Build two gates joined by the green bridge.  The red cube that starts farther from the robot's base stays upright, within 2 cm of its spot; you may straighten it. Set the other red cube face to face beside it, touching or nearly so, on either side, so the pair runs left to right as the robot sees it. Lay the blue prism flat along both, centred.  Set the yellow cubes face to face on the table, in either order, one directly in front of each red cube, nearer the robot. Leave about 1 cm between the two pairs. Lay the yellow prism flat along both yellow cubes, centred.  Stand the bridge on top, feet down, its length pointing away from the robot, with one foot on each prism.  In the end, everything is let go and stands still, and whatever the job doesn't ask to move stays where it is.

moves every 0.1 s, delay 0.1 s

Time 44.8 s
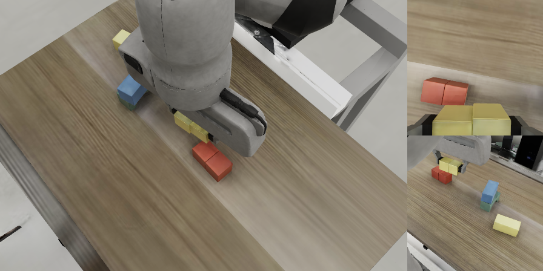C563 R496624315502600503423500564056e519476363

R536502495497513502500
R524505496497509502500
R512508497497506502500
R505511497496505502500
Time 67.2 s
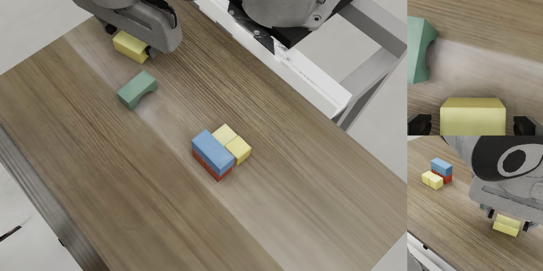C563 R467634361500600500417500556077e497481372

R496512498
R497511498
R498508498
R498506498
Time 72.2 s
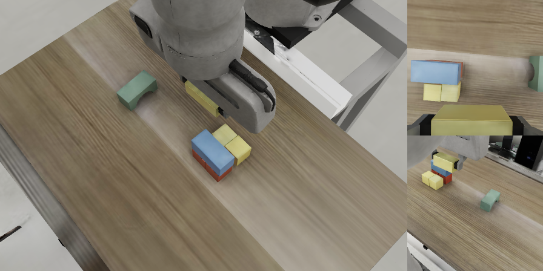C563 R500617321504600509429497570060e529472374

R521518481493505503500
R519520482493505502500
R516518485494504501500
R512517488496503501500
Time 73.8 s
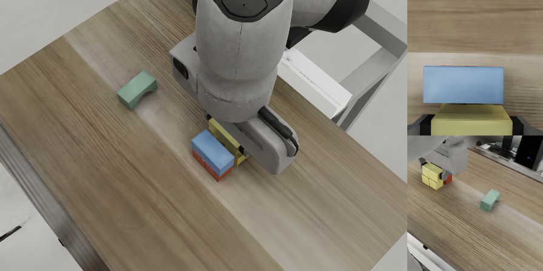C563 R507630314501600502434498575060e520479355

R503501495
R503501497
R503501498
hold
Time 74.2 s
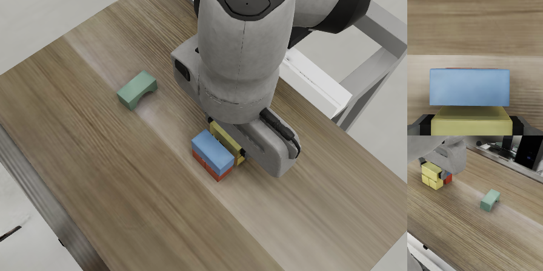C563 R508630313500600500434500575060e520479354

hold
hold
hold
hold
R500499501500500500519
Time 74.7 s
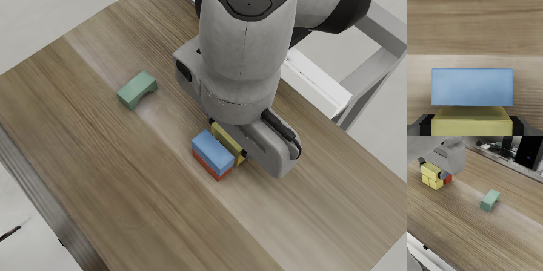C563 R508630312500600500434500576060e520479354

R500499501500500500519
R500499501500500500514
hold
hold
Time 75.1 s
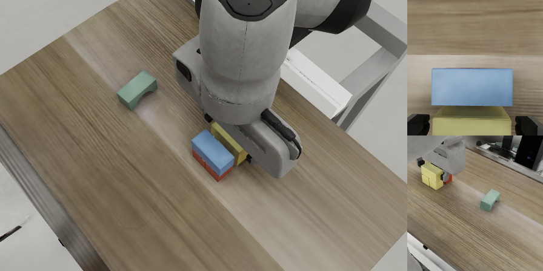C563 R508630312500600500434500576078e520479354

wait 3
R500496501
R500493501
R500490502
R500487502
R500484504
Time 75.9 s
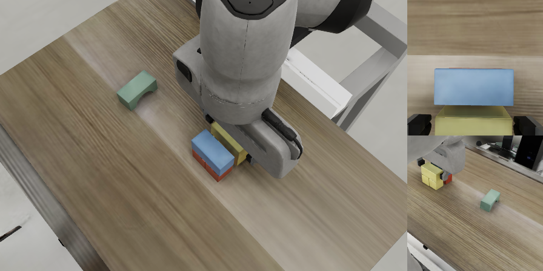C563 R508629312500600499434501575077e520479355

R499482505
R499481506
R498481506
R498481507
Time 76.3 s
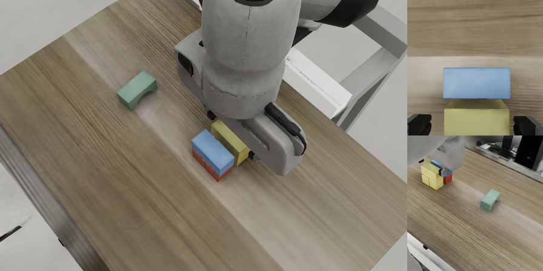C563 R509626312501600498435502576077e521477359

R498481507
R486482515503497500495
R474483523503496500495
R468485526503496500491
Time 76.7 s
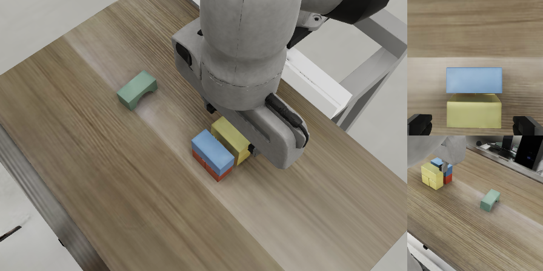C563 R507622313500600499435501576071e524475365

R463490530503496499491
R461495532503496499491
R460499533502496498500
R460502533502496498500
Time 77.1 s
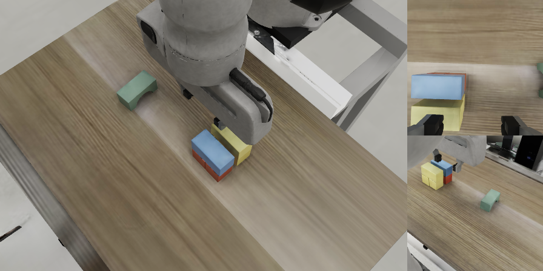C563 R497620320500600500432500574057e525473370

R460505533501496499500
R462506530500496499500
R465509527500496500500
R469511523499496500500
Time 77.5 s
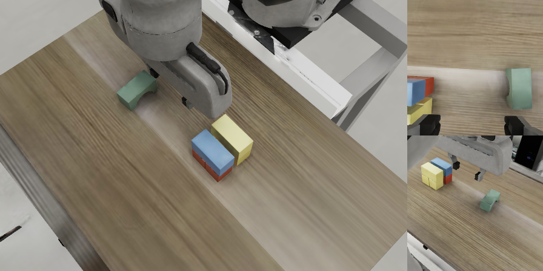C563 R486620329501600501431500572060e521473372

R473512520500496500500
R481510513500497500500
R483510510
R484509507500497500500
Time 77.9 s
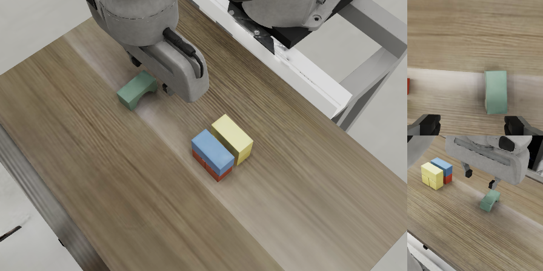C563 R479622335500600500430500571060e517474371

R484509506500497499500
R484509506500497499500
R486507505
R488508503
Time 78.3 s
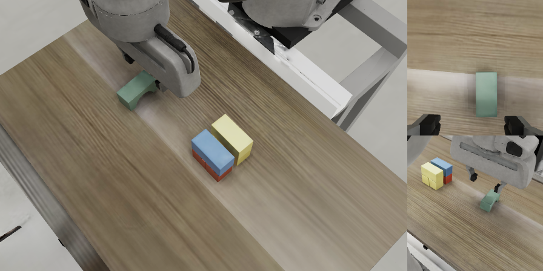C563 R476624338500600500429500570060e515475371

R489508502
R489508502
R489509502500498499500
R491508501
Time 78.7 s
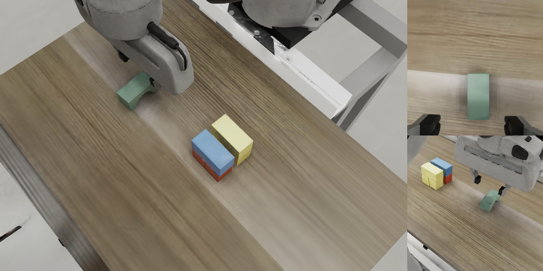C563 R474624339500600500428500570060e513475370

R493506499
R495505498
R496504498
R496504498
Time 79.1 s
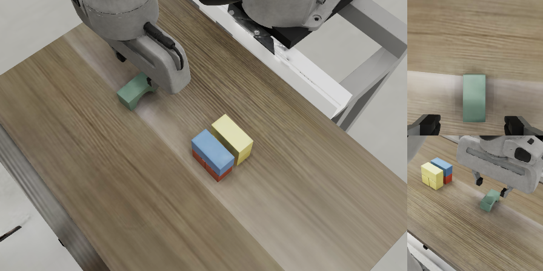C563 R473625340500600500428500569060e512476370

R496504498
R496504498
R497503499
R498502499
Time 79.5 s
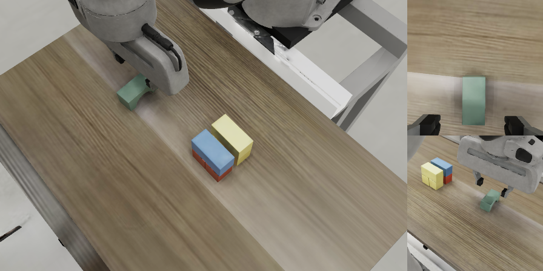C563 R472626339501600500427501569060e511476369

hold
hold
hold
hold
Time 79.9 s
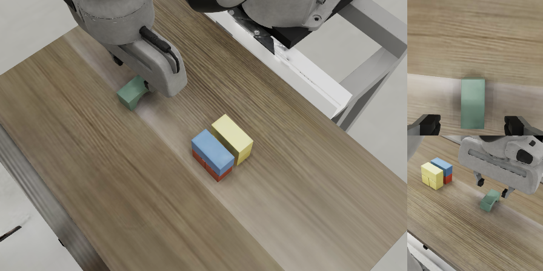C563 R472627339501600500427501568060e509477368

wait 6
R498508498
R496515496
R495521494
R495520495
R496521495
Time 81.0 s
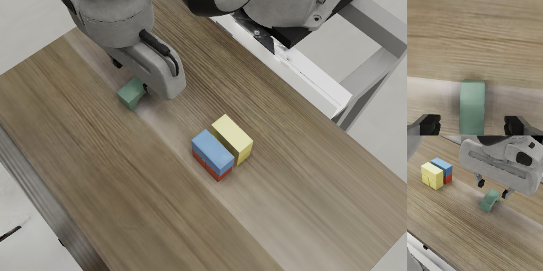C563 R471628339500600499427501568060e507478367

R497520496
R498519497
R498518497
R499516497
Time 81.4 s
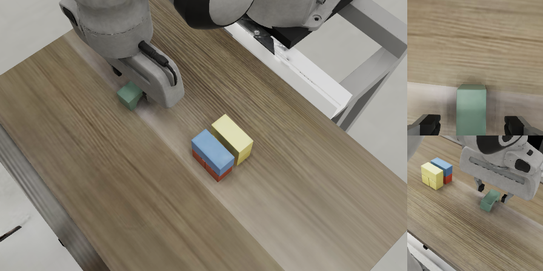C563 R470633338500600499427501568060e502481363

R500515498
R501514499
R501512500
R501509499
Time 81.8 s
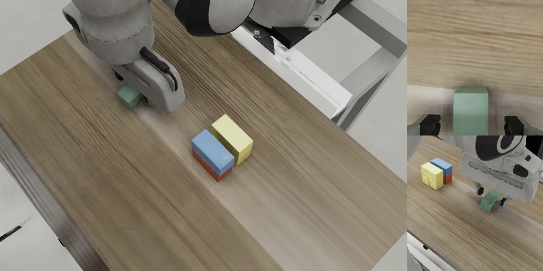C563 R471636338501600500427501568060e499484361

R500507499501500500495
R499505498501500500495
R499504498
R499504498
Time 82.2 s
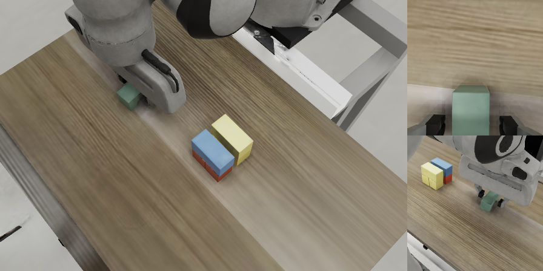C563 R471637338501600500427501568052e498484360

R499503499
R500503500
R500502500
R500501500500501500496
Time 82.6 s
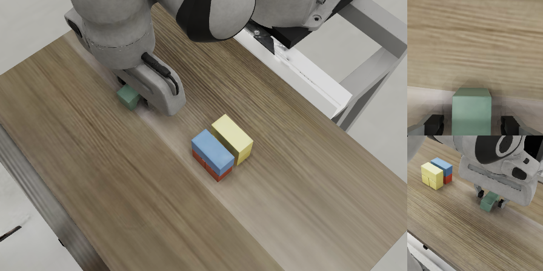C563 R471637338501600500427500568053e498485359

hold
hold
hold
hold
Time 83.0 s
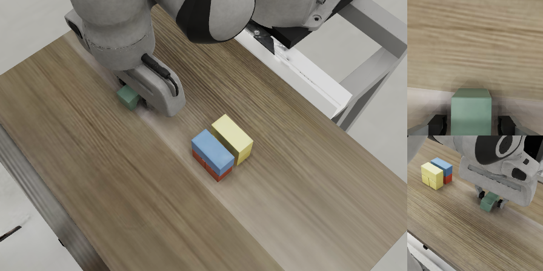C563 R471638338501600501427500568047e498485358

hold
hold
R500499500500500500495
R500499500500500500495
R500499500500500500491
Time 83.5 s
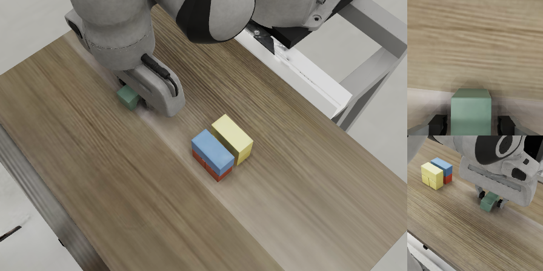C563 R471638338501600500427500569042e498485358

R500499500500500500491
R500499500500500500491
R500499500500500500491
R500499500500500500495
